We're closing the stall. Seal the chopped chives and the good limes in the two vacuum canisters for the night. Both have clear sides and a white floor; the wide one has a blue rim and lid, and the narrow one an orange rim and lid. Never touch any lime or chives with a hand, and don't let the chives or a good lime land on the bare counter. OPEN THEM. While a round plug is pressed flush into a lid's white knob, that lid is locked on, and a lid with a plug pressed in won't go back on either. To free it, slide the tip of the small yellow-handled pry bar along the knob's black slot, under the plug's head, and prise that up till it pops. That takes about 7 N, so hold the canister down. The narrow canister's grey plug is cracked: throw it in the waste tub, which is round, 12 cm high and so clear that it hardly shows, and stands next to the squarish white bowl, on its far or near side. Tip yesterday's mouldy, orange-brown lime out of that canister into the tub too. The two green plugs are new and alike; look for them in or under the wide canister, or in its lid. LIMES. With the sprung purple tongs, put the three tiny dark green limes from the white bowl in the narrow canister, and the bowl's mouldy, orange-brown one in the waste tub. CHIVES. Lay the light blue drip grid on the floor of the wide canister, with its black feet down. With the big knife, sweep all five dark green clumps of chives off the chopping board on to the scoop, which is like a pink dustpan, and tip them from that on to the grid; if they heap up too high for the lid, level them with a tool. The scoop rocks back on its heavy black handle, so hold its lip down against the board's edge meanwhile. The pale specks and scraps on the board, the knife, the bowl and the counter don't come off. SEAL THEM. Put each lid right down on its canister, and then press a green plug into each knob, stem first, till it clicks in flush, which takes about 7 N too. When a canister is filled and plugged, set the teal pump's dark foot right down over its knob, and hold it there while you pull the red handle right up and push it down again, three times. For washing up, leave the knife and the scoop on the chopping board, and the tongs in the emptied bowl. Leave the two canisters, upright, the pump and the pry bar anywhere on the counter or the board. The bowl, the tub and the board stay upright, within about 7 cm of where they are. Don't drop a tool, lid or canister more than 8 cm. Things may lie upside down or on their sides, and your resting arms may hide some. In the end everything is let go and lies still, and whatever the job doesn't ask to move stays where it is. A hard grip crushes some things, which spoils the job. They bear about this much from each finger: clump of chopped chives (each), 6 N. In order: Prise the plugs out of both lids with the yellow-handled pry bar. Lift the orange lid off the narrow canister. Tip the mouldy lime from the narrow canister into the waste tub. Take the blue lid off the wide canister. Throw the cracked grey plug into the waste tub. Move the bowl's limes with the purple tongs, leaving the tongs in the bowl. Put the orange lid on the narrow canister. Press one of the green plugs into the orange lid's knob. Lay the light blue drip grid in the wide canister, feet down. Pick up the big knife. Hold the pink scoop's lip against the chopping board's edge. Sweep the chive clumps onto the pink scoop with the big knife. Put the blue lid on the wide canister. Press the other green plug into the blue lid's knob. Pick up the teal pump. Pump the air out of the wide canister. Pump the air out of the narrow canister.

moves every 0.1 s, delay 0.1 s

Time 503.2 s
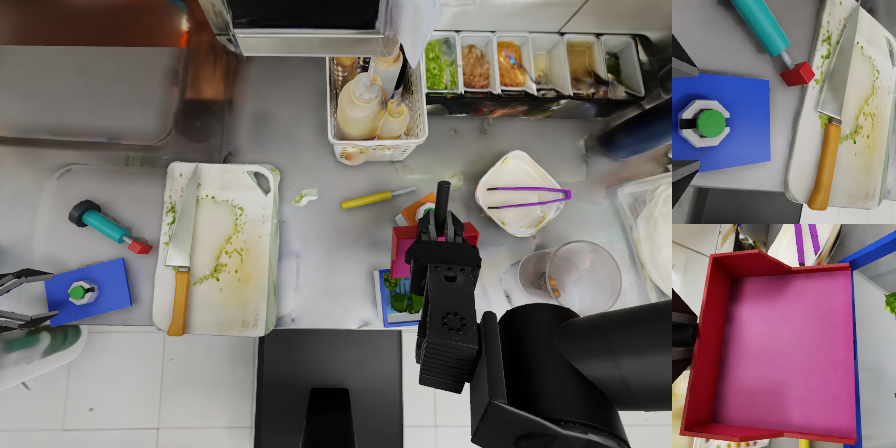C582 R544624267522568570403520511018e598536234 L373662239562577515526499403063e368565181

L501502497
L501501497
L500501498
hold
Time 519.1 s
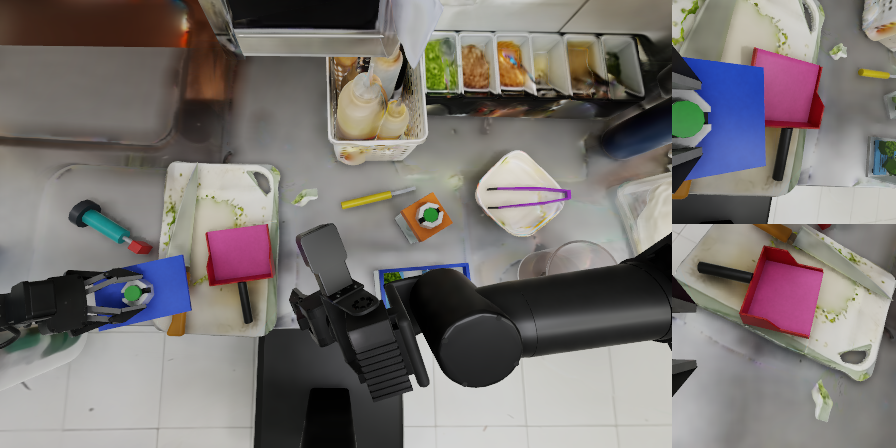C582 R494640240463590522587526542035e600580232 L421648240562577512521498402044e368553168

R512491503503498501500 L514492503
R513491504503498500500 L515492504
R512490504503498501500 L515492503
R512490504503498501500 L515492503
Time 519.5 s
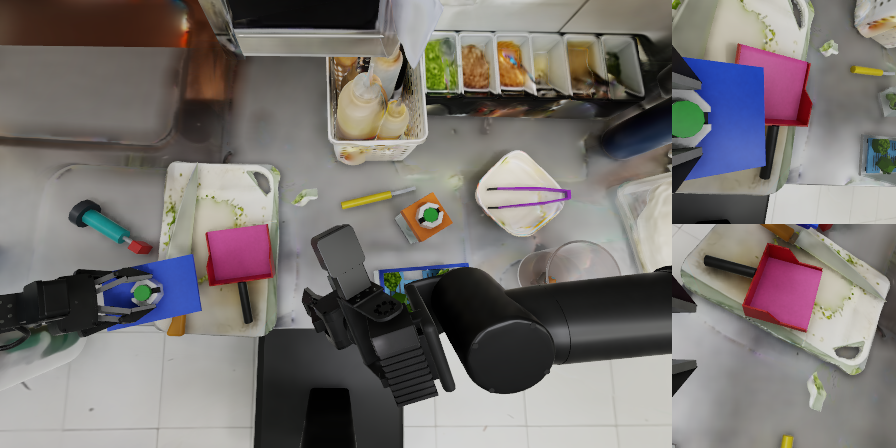C582 R499637241461589523585525546035e606577229 L426646240562578511521498402044e368553168

R512490503503498501500 L515492503
R512490504503498501500 L515492503501501499490
R509493503 L511494503
R508494503502499500500 L511495504
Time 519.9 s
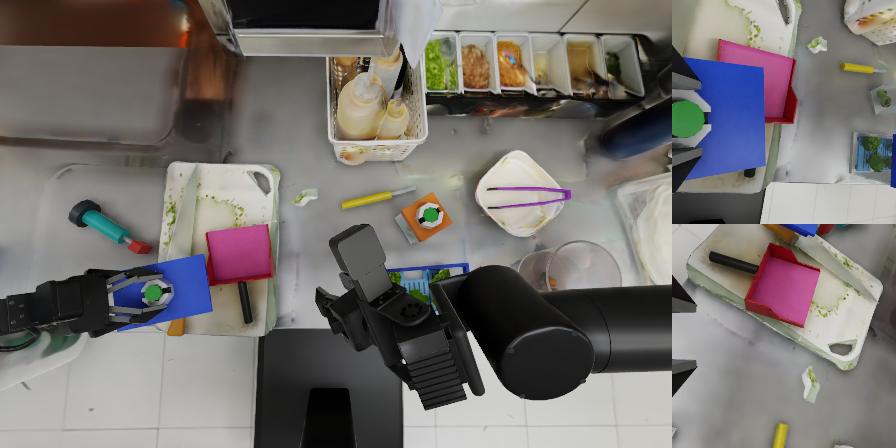C582 R504634241459588525584525549035e611573225 L431644240563577511520498402044e368553169

R510494502503498500500 L513495503
R512493504503498501500e513497487 L516493503501501500490
R512493503503498501500e513498486 L516494503
R512494503502498501500 L517493503
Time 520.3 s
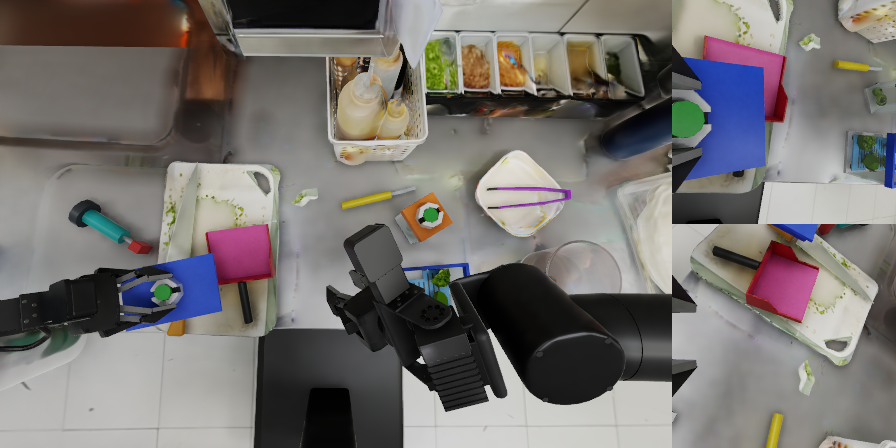C582 R508632242458587527582524552035e615571221 L436643241562578511520498402044e368554170

R512494501502498501500 L516494503501501499490
R513493504503499500500 L516494503
R511493503503498500500 L514494503
R511494504503498501500 L515494503501502499490
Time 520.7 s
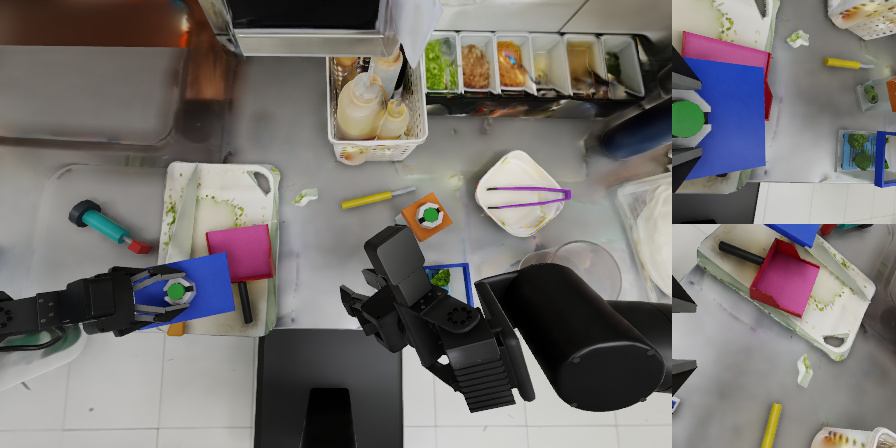C582 R513630242457586528580523555035e619569216 L442642241562577511519498402044e368555172

R512495503503499501500 L515495503
R513496503503499500500 L516496503
R512496502502498500500 L516496502
R512496503502498501500 L517496502
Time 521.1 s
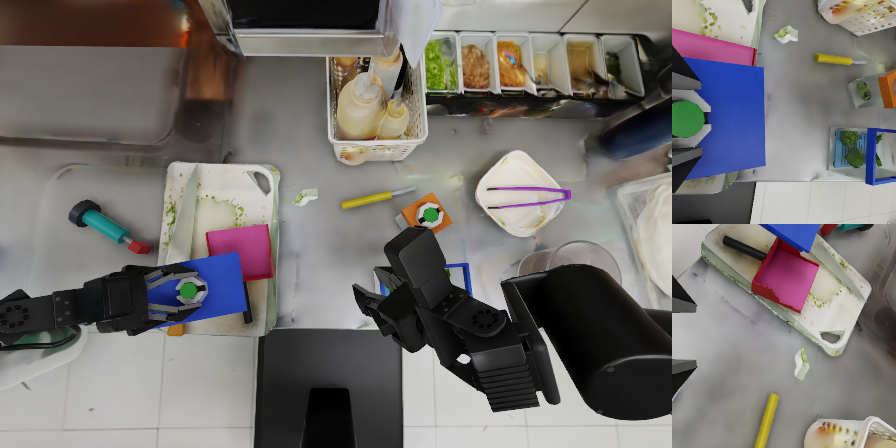C582 R518629243455585529579522558035e623567210 L448641241563577510518499402044e368557175

R512496504503498501500 L517495503
R513496503503499500500 L517495503
R508497502 L511496502
R508498502502499500500 L511497502501502499490
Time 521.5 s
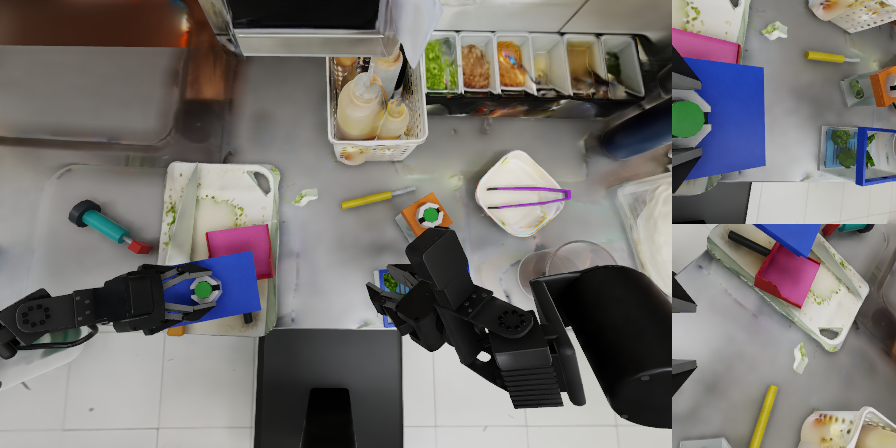C582 R522628244454583530577521560035e626565204 L453640241563577510518499402044e368559178

R510498502502498501500 L513498503
R513498503503498501500 L517497502
R513498504503498500500 L517497502
R513498503 L517497502
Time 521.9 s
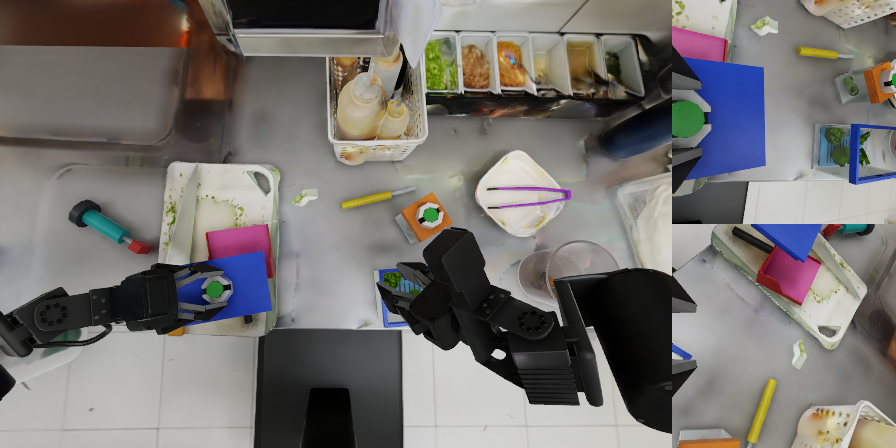C582 R526628244452582531575520563035e629564199 L458640241563577510517499401044e368561182

R513498503503499500500 L516497502
R513498504503499501500 L516497502
R513499502502498501500 L516497503501501500490
R514499503 L517497503
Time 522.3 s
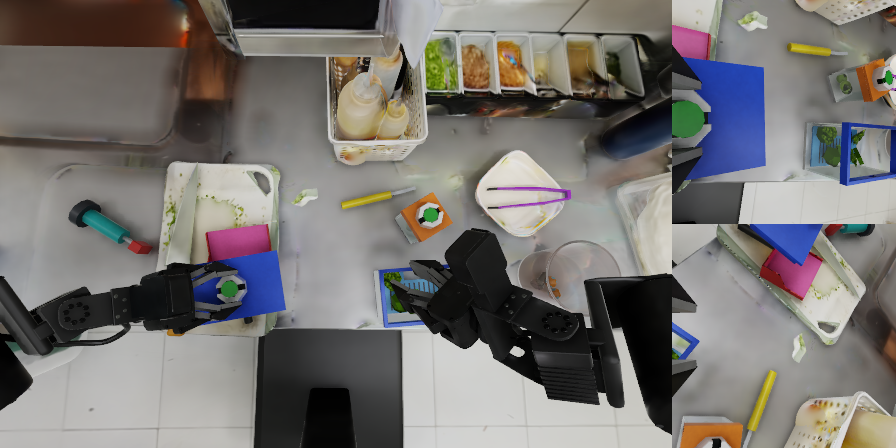C582 R531628245450581532573519565036e631562193 L464640242563577510517499401044e369564187

R514499503502499500500 L517497502501502499490
R514498504504499500500 L517497502
R514499503503498500500 L516497502
R514499501502498501500 L517497502
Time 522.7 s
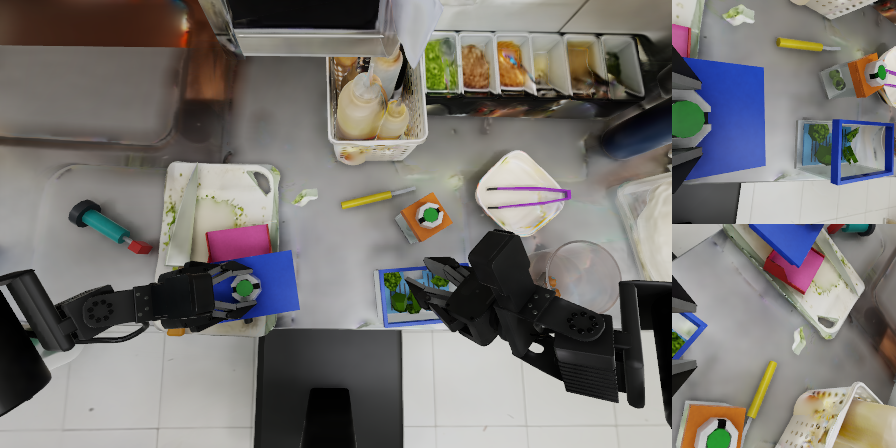C582 R537628246449579534572517568036e632561186 L470640242563577509515499401044e370566193

R515499503502499501500 L517497502
R511499502502499500500 L514497502
R511500502502499500500 L513497502
R513500502502499500500 L515498502500501499490
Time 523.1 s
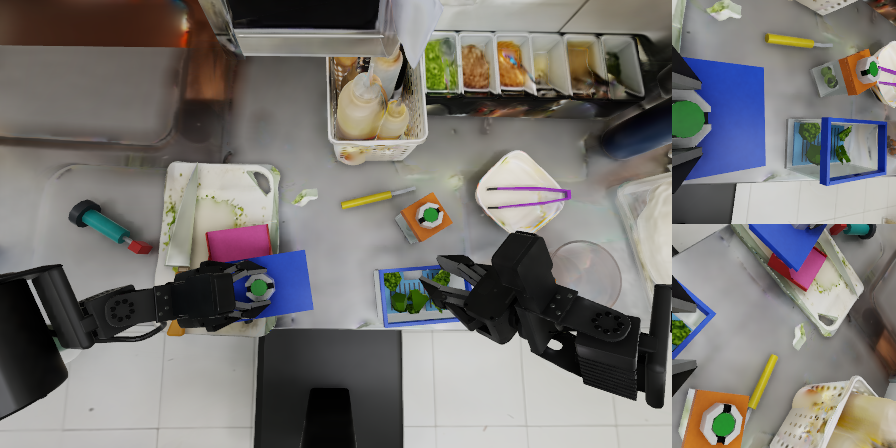C582 R542628247447578535570516570036e633559179 L476640242563577509515499401044e372569198

R515500502502499501500 L517497502
R515500502502498501500 L516497503
R515500502502499500500 L516497504501501500490
R515500502502499500500 L516498503
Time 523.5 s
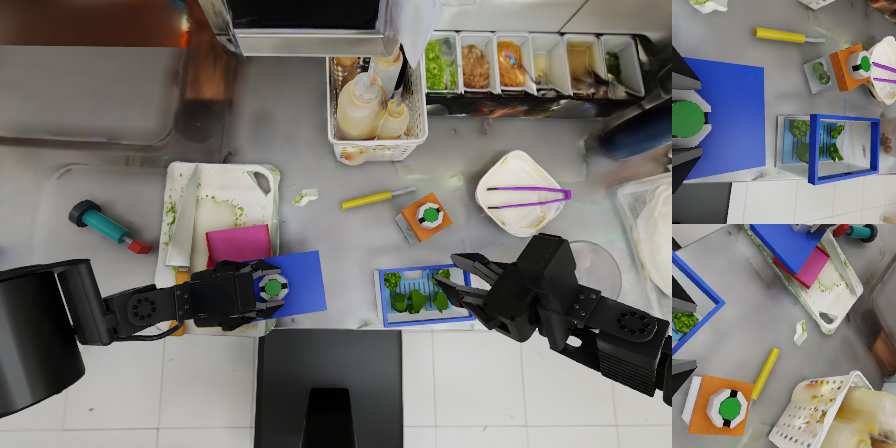C582 R548628247446576535567514573036e633558173 L481640242563577508514499401044e375572204

R515500502502498501500 L516497503
R515500503502499501500e499490487 L516498503
R510500502e499491493 L511498503
R510502500501499500500 L511497502
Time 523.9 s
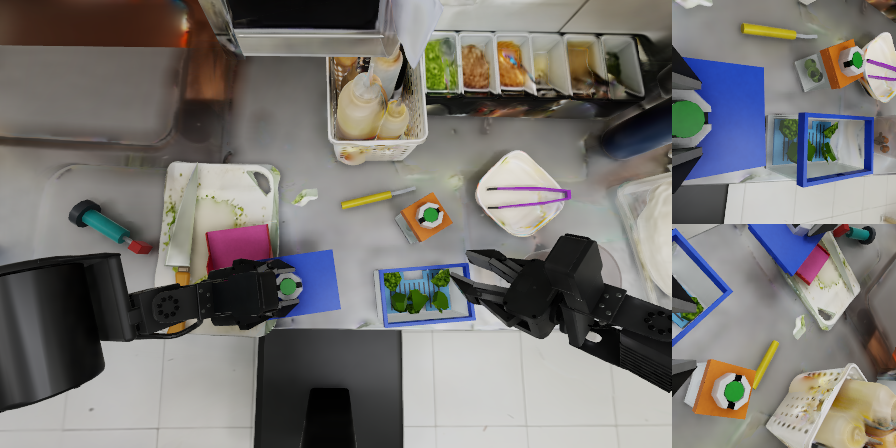C582 R553627248444574537565512575036e633556167 L487640242563577508513499401044e378575210

R511501501502498500500 L513498503501501499490
R514501502502499500500 L516497503
R514500502502499501500 L516498503
R514500501502499501500 L517498503
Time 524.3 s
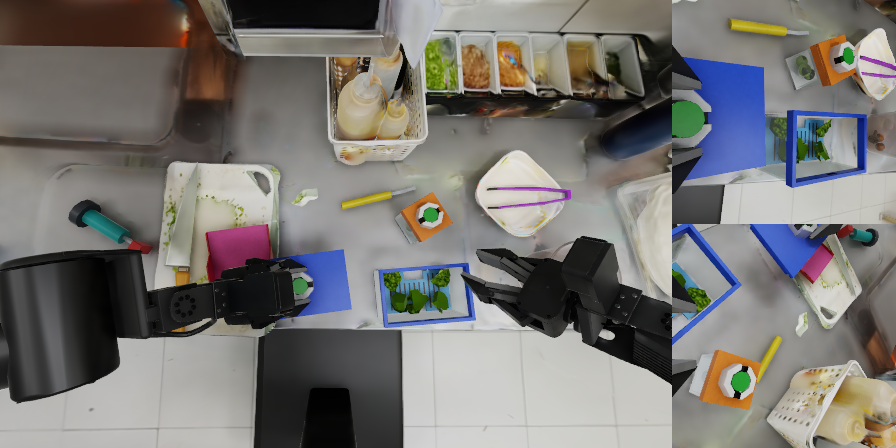C582 R558627249443573537563510577036e632554164 L492640242563577508513499401044e381577214

R514500501502499501500 L517497503
R514501502502499501500 L516497503500501500490
R515501502502499500500 L516497503
R509501501 L511497503
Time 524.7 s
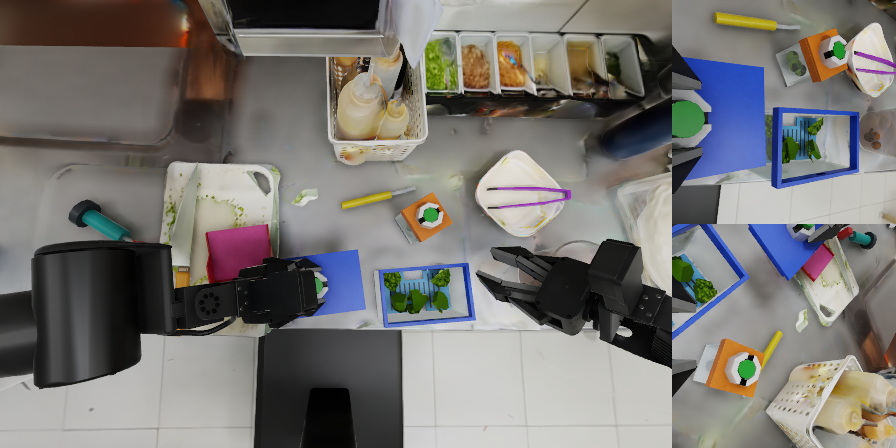C582 R563627249441571538561509579036e632552160 L498640243563577507512499401044e386579220

R509500501501499500500 L511498502
R511499502502498501500 L513498503
R514500503 L516497502
R514501502502499501500 L516498503501501499490
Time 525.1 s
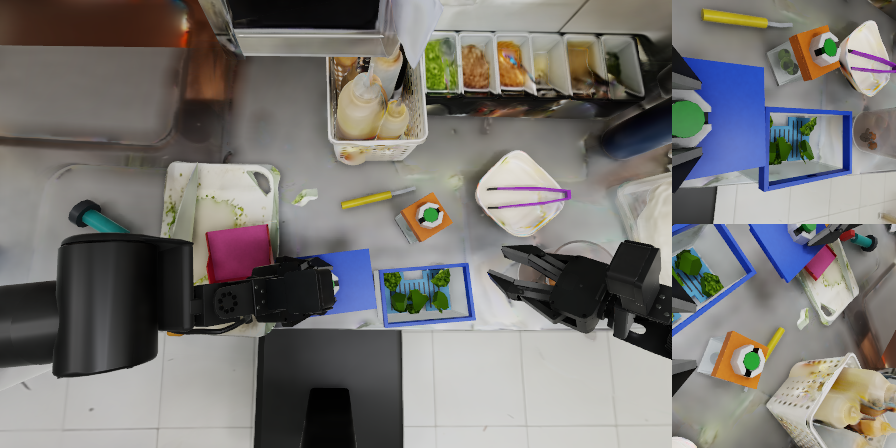C582 R567627250440570538559507580036e631552158 L503640243563577507512499401044e390581224

R514500502502498501500 L516498503
R515501501501499500500 L516498502
R514500502502499500500 L517498502
R512500502502499501500e499494500 L515498502
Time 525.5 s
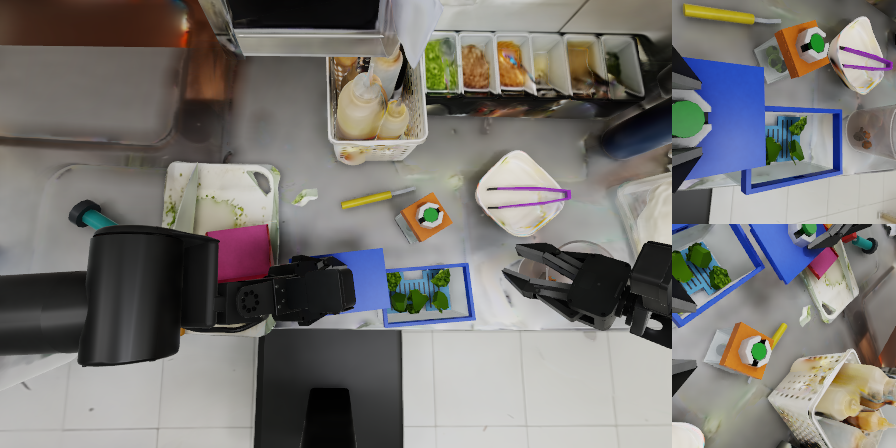C582 R573627250438568538557506582036e631551156 L508640243563577507511500401044e395583228

R513501502502499501500e500494500 L515498502500501499490
R514502501502498500500 L515498502
R514501502 L516498502
R514500502502499500500 L516497502
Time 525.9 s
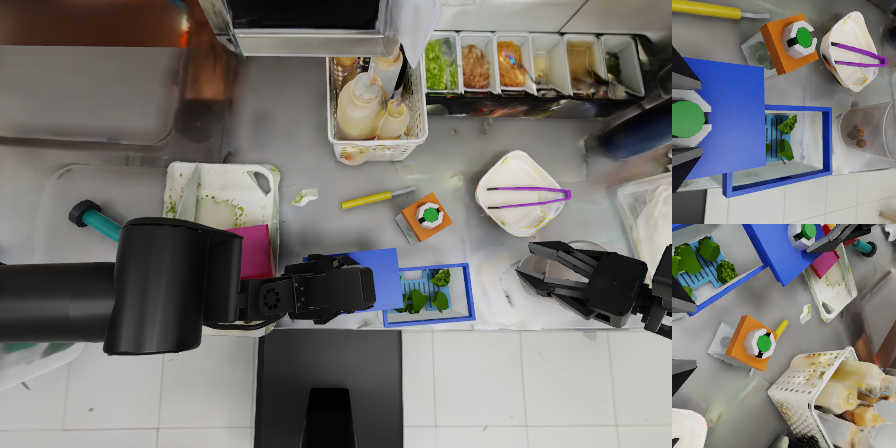C582 R578627251436567539555504584036e631550156 L514640243563577506510500400044e400585232

R514500502503498501500 L517497502
R515500502 L517497502500501499490
R514501502502499500500 L516498502
R512500503 L514498502
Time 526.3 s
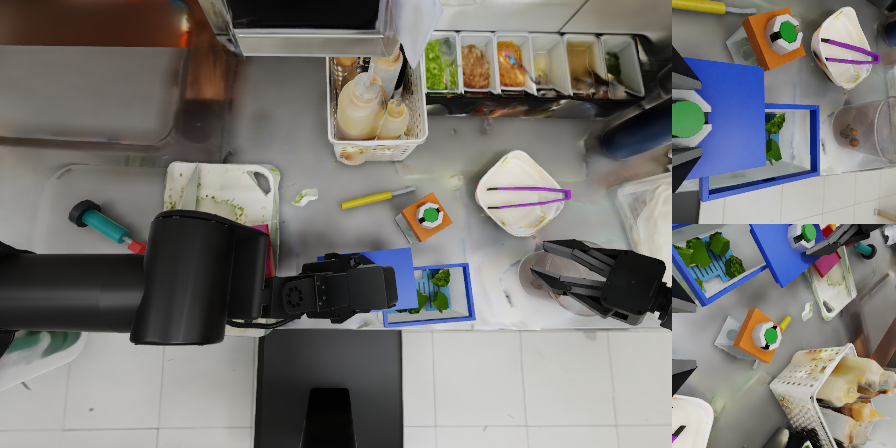C582 R583627252435565539553501585036e631550156 L520640244564577505509500400044e406587235

R507500501 L513498502
R501499501 L513498502
L512498502
L510497502500501500490
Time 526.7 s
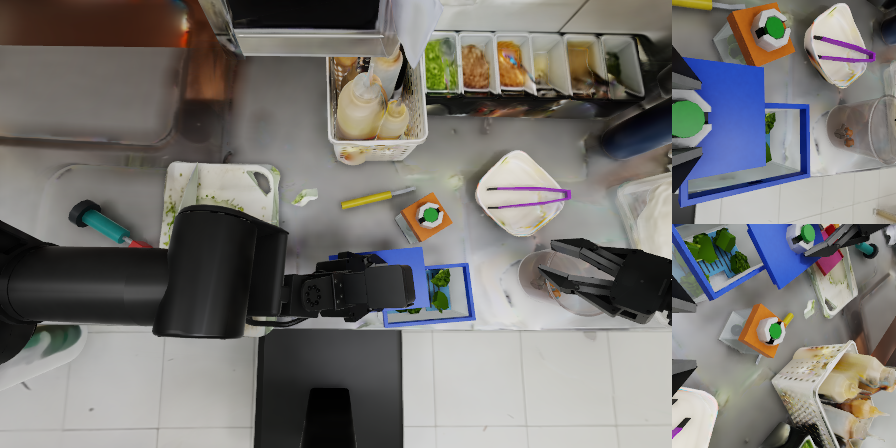C582 R586628252435565540552501585036e631550156 L525640244564577505509500400044e410588237

L509497502
L509497502e509504502
L508498501e508505501
L508498501
